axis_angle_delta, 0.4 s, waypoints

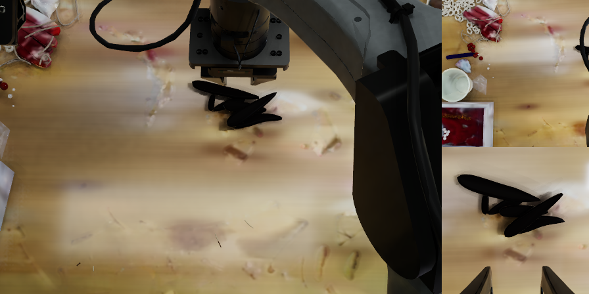R 349 -5 113, 10 0 -99, -1 -100 0, 33. L 276 225 321, 49 1 -87, -1 -100 -2, 98. Camera -17 0 693, 43 2 -90, 2 -100 -1

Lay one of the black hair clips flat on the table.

right position: 2.0 1.8 -2.0; rotation: -0.07 0.03 1.00 21.6; gripper: 3.2
